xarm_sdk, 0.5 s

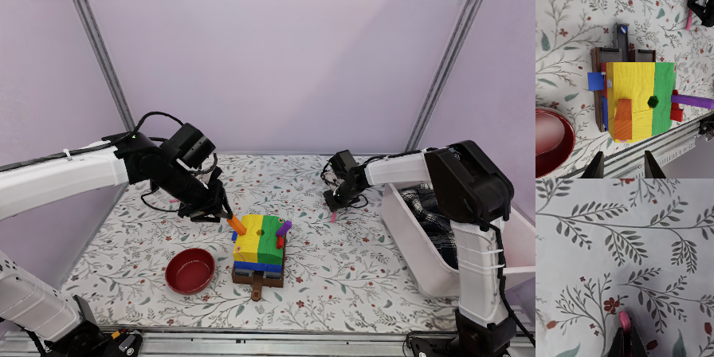R 441 -200 15, 42 13 -90, 36 -93 4, 7. L 227 125 198, 18 -47 -87, -8 -88 46, 34. Camera -172 9 649, 77 2 -64, 2 -100 -1
right.set_servo_cartesian([441.0, -200.0, 14.8, 177.4, -25.9, 22.5])
right.set_gripper_position(67)
left.set_servo_cartesian([227.0, 124.8, 197.9, 152.0, -11.1, 0.8])
left.set_gripper_position(307)

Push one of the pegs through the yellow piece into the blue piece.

right.set_servo_cartesian([436.2, -198.3, 40.4, 177.3, -25.9, 22.3])
right.set_gripper_position(0)
left.set_servo_cartesian([220.3, 118.9, 199.8, 155.9, -14.1, -4.6])
left.set_gripper_position(306)
